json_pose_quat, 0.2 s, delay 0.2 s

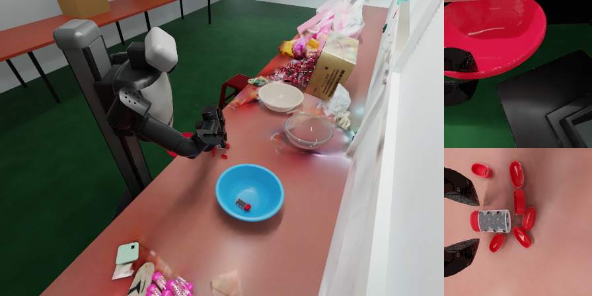R 354 162 32, 26 13 -96, 0 99 13, 55. L -21 277 -75, 46 -23 -85, -76 38 -52, 7. Camera 386 -888 1030, -4 71 -70, 100 5 0
{"right": {"position": [0.354, 0.162, 0.032], "rotation": [0.128, 0.008, 0.990, 0.064], "gripper": 0.055}, "left": {"position": [-0.021, 0.277, -0.075], "rotation": [0.141, -0.505, 0.820, -0.230], "gripper": 0.007}}

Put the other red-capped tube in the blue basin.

{"right": {"position": [0.356, 0.163, 0.019], "rotation": [0.129, 0.006, 0.990, 0.062], "gripper": 0.056}, "left": {"rotation": [0.141, -0.505, 0.820, -0.229], "gripper": 0.000}}
